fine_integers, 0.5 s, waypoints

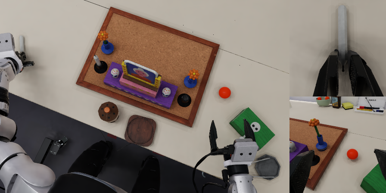R 309 -222 149, 89 40 -21, 41 -91 -1, 81. L 302 460 15, 54 33 -77, 52 -85 0, 11. Camera 147 -46 849, 21 8 -97, 37 -93 0
30916,-22176,14924,-22108,-4581,-17752,8084,30168,46015,1504,-26930,-7609,-9648,1122

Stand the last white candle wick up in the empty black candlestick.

28868,-18799,14240,-21461,-5982,-16132,3062,30086,44863,5153,-26748,-6712,-10144,710
